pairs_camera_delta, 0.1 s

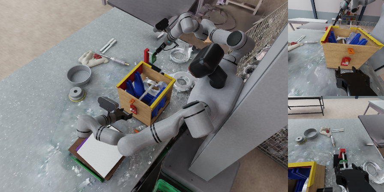R 87 -277 1221, -36 24 90, 64 -64 43, 58. L -99 92 1072, 44 -11 89, 83 42 -36, 57. Camera 1090, 0 -56 -83

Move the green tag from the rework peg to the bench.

R: position x=+0 y=+0 z=+0 grip=-1 | L: position x=+6 y=+4 z=+11 rotation rx=+2.0 ry=+0.1 rz=+1.3 grip=+1
